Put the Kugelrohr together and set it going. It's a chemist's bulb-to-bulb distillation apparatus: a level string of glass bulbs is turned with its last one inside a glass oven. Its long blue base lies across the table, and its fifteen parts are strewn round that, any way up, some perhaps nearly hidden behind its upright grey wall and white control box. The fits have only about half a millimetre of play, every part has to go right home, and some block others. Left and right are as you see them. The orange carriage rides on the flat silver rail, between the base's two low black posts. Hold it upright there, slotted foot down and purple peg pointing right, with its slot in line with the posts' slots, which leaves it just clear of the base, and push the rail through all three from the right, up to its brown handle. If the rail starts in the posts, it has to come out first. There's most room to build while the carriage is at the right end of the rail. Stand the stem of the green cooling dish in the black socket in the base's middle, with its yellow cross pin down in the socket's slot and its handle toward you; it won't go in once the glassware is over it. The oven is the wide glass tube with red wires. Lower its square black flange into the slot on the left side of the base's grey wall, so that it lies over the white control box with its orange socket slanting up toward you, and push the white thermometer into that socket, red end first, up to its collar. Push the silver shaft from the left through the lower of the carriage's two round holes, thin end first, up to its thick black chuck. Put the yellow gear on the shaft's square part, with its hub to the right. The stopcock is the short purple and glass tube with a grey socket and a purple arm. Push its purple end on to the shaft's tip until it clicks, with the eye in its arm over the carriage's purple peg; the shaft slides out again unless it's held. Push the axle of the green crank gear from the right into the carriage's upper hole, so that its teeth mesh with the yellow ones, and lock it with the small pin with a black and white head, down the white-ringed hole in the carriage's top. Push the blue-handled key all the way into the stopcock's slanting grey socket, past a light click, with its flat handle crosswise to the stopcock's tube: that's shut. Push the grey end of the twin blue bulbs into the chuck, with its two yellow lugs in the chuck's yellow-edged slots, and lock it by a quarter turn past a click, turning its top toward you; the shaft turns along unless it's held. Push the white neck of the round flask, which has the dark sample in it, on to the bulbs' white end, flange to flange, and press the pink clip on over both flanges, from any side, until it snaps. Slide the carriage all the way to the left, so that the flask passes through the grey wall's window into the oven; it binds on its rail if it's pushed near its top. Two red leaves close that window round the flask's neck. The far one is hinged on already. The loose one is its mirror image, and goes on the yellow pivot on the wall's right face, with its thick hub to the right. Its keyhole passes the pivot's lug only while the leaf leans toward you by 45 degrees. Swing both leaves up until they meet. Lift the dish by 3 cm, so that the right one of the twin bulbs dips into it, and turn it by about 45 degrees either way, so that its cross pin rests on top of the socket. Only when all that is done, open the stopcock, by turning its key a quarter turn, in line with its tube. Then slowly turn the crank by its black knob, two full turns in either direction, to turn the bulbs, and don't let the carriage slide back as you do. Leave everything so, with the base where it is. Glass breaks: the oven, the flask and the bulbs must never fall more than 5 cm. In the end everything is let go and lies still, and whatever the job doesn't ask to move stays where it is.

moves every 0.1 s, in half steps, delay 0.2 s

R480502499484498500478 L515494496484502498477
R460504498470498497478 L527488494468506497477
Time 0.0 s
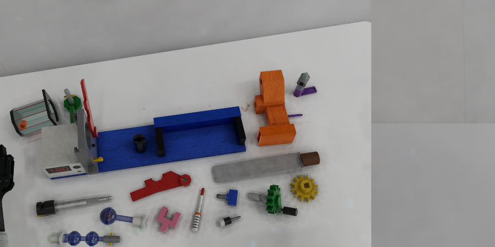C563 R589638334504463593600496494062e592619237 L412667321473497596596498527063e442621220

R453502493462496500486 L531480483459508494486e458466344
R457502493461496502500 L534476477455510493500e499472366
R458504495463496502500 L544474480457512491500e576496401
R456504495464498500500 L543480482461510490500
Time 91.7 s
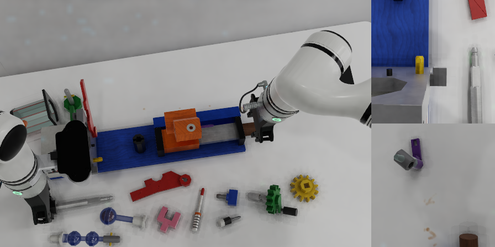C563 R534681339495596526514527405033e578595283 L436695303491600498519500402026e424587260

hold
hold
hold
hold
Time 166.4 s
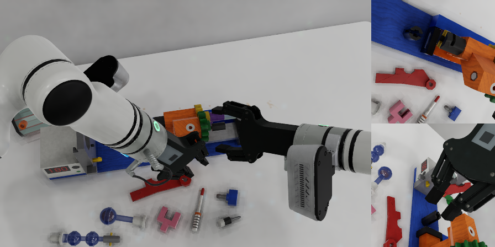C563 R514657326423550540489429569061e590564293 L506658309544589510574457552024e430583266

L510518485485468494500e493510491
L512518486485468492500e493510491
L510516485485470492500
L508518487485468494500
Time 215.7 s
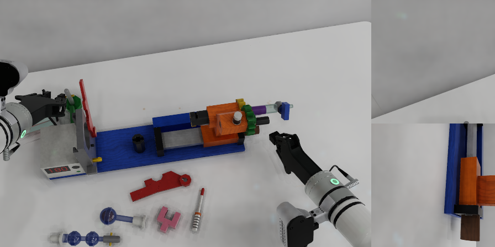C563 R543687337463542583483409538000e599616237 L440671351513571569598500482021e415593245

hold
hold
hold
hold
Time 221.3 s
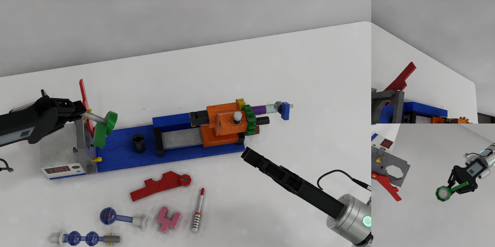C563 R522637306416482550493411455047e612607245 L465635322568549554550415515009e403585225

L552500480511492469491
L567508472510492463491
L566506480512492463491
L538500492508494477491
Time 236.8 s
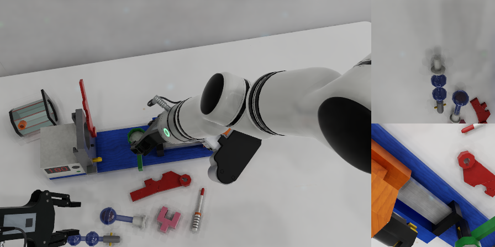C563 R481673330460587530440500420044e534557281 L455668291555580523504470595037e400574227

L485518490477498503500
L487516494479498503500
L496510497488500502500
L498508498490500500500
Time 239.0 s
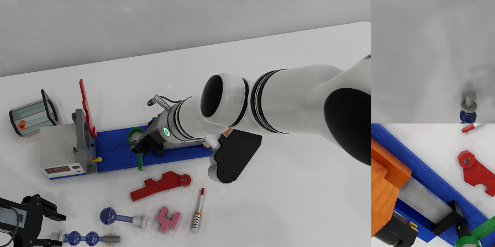C563 R481673330460587530440500420044e535557282 L446682289550587499503500600037e409581246

L514528500
L512526502
L508522501
L508516501
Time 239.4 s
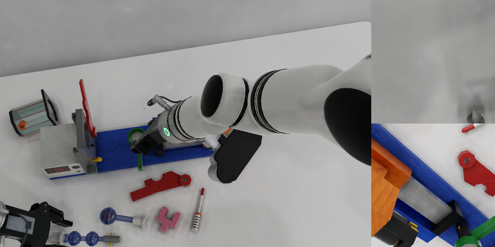C563 R481673330460587530440500420044e535557282 L448689288551586499503500600037e412587247

L506514501
L502510500
L504510501
L506512501
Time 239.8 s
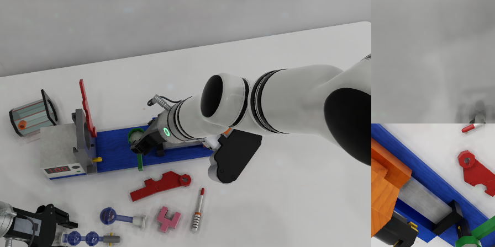C563 R481673330460587530440500420044e535557282 L449692288551586499502500600037e414589248

L508514499
L504508501
L500502500502502500463
L498500500502502500463
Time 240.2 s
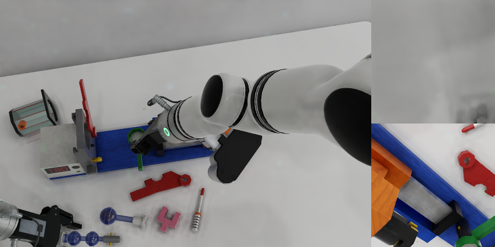C563 R481673330460587530440500420044e535557282 L451694288551586499502500600037e415590248

L498500500500500500475
L496502501500500500475
L496500501500500500475
L500500502
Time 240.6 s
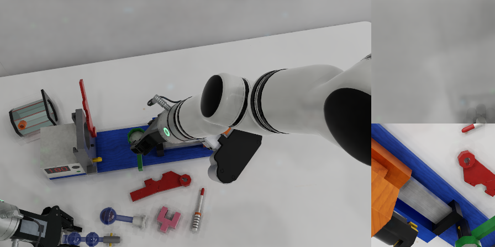C563 R481673330460587530440500420044e535557282 L451694288551586499503499600026e416591248

hold
hold
hold
L498482500
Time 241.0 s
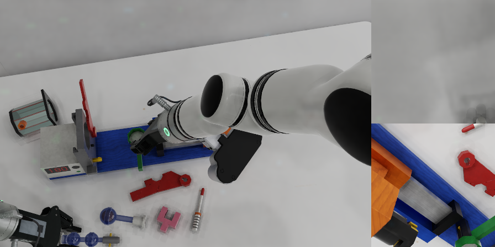C563 R481673330460587530440500420044e535557282 L450694288551586499503500600026e415590248

L500464500
L496446499
L494438499
L494460499
L494488497
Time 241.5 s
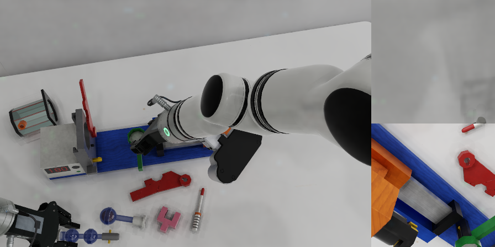C563 R481673330460587530440500420044e535557282 L451687288551586499503499600026e412586247

hold
hold
hold
R529472496506490489481
R557442495513480480481
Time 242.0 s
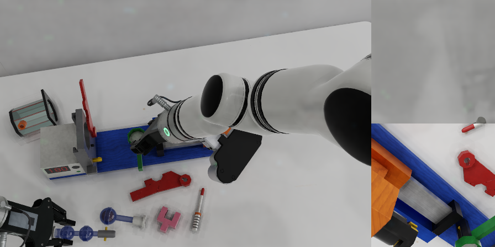C563 R481673330460587530440500420044e535556282 L450683288551586499503499600026e410583245

R567422500518476476489
R569422499516478476500
R567428496516476476500
R567430498516476476500
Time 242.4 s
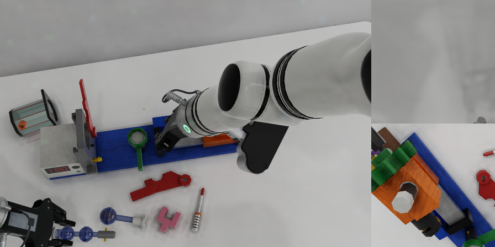C563 R493662329468589532453514413026e536542280 L450684288551586499503499600026e410583245

R567448498516478478500
R565462496516476478500
R541482496508486485500
R541492498508486485500
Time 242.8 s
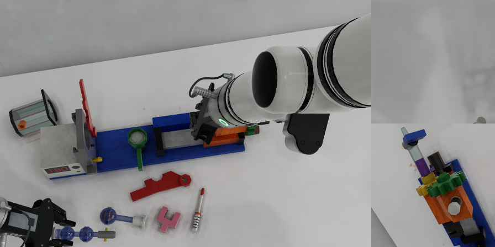C563 R507650328478590537473531409026e538529275 L450683288551586499503499600026e410583245

R559500495513478480500
R568506494514478478500
R553508496511484481500
R543506497508486485500
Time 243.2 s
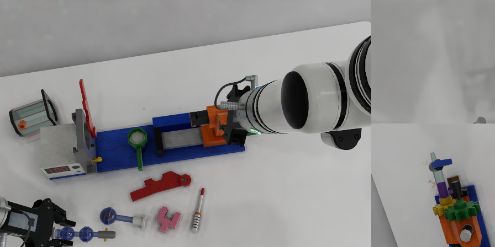C563 R518649327484589542490541409026e539525274 L450683288551586499503499600026e410583245

R525504496505492491500
R523504497503494492500
R522504499505492491500
R525506498505492491500
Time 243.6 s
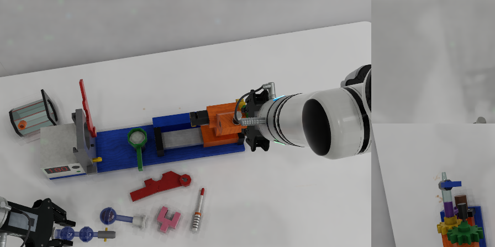C563 R526650326489588546501546411026e539525274 L450683288551586499503499600026e410583245

R519506495503492492500
R516504499503494494500
R516504499503496494500
R518504499503496494500
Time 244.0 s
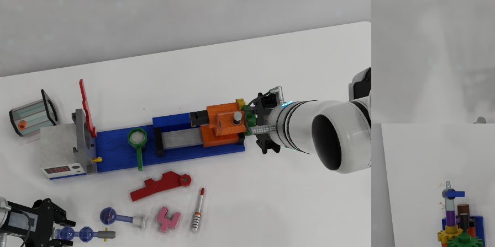C563 R530651326491587548508549413026e539526274 L450683288551586499503499600026e410583245

R517504497503494494500
R512504498501496496500
R506502499
hold
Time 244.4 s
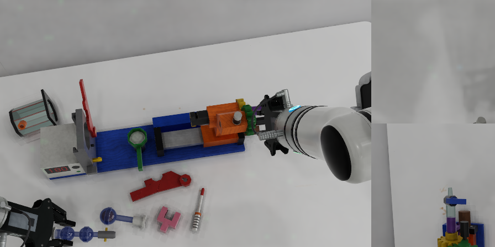C563 R532651326492586550512550414026e539527275 L450683288551586499503499600026e410583245

hold
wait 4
L521496521508496499490
L544490543514494498490
L552488553518494499490
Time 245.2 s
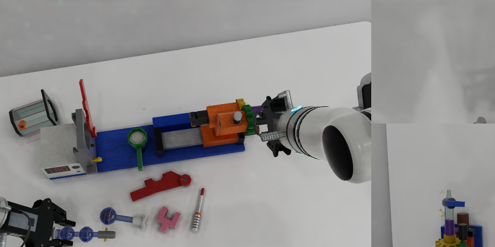C563 R533651325492587549513550414026e539527275 L451683289551586500503498600026e409583245

L529494533512498500490
L530494531512498500490
L540492545514494500490
L553488551518494499490
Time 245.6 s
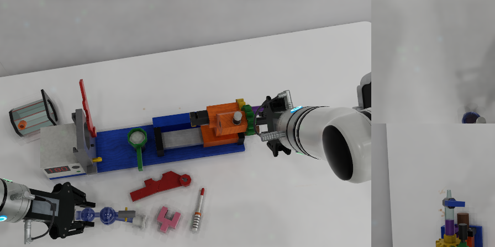C563 R533651325492587549513550414026e539527275 L459682297552585510499489599026e409583245

L534494532512498500490
L531492533508498499490
L535488550510494502490
L547482562514496500490
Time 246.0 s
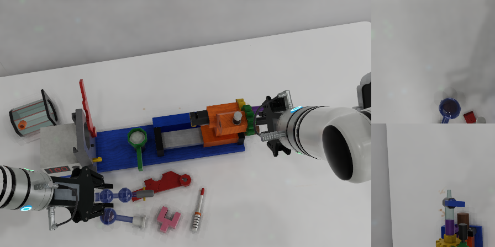C563 R533651325492587549513550414026e539527275 L467680305552583520494480598026e410583246

L531490537510500500490
L524490540504498501490
L524486554501494504490
L530478565506496503490
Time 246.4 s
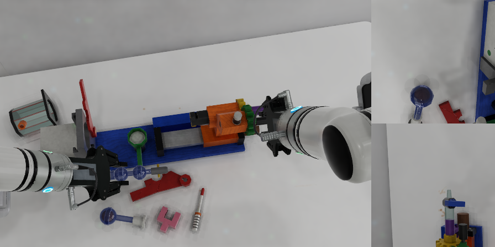C563 R533651325492587549513550414026e539527275 L473677314551582527491474596026e413583250

L522486542
L517490535502498502490
L517490535500496502490
L517488535
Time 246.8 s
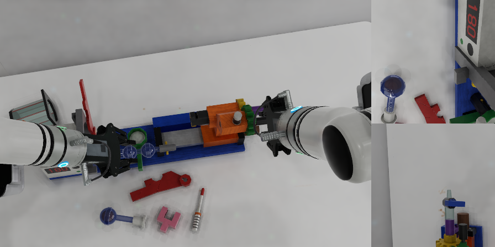C563 R533651325492587549513550414026e539527275 L477675323548582529488473596026e417582256

L512492524502498500490
L513492522
L509494520
L509494518500498502490
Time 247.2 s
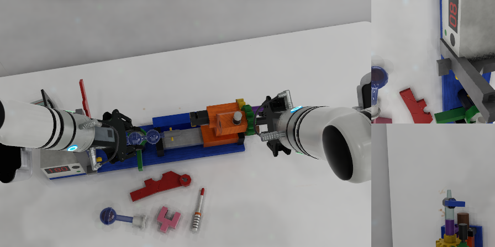C563 R533651325492587549513550414026e539527275 L479673329547583531486473595026e421581260

L510494516
L510494516
L506496513
L509496509
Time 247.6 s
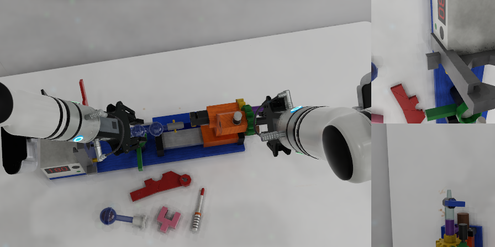C563 R533651325492587549513550414026e539527275 L480672332546583531485473595026e423581262

L505498505
L504498503
L504498503
L504498503
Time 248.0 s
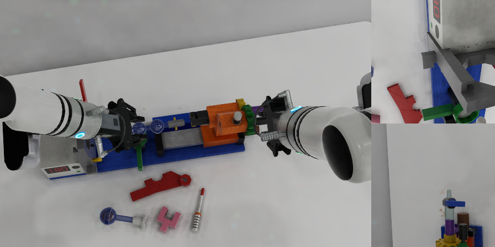C563 R533651325492587549513550414026e539527275 L481672333546583531485473595026e424581263

L503498505
L502498502
hold
hold
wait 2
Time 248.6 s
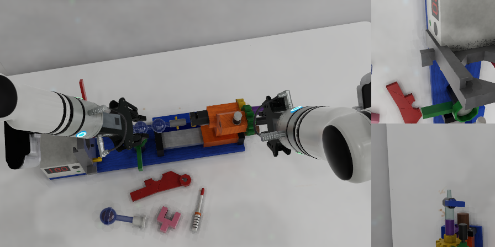C563 R533651325492587549513550414026e539527276 L482672333546583531486472595026e424581263

R506526515
R511548530
R513540518
R510534516
R505536521
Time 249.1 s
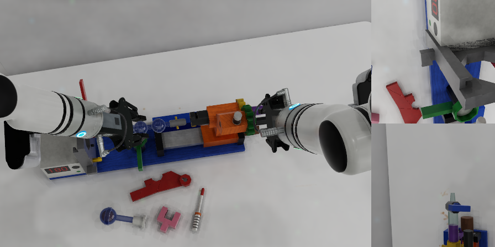C563 R534656329492587549513550414026e540532279 L482672334546583531486472595026e424581263

R507538519
R505524507
R504520503
R499522506
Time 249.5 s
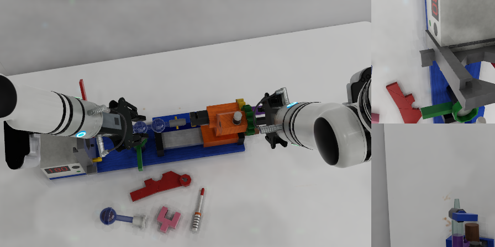C563 R535662333492586550513550415026e542538283 L482672334546583531486472595026e424581263

R501522506
R501518504
R502516502
R500516502
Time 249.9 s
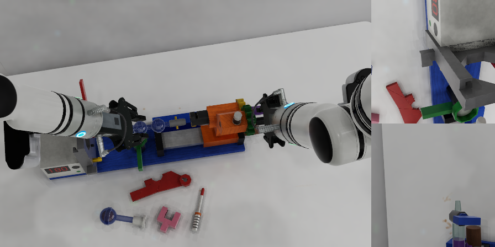C563 R535665335492586550513550415026e542541284 L482672334546583531486472595026e424581263

R500516502
R501516504
R502512500
R500506498500500498474
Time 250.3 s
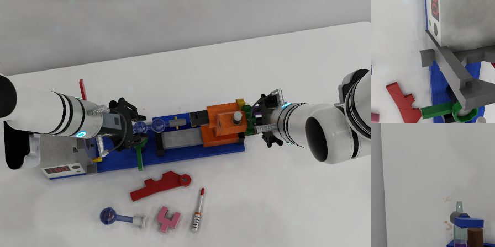C563 R535668336492586550513550415026e542544285 L482672334546583531486472595026e424581263

R501504496500500498474
R498502498500500500486
R500502498500500500487
R500502498500500500487
